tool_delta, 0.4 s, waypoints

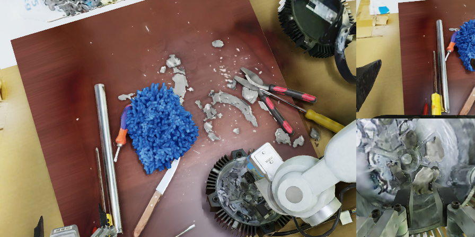R 184 1143 162, -3 100 5, 80 -1 60, 25. L -191 985 126, -19 57 80, 97 1 22, 101. Camera 1194, 0 96 29, 100 0 0

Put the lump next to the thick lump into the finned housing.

R499500502500500500513
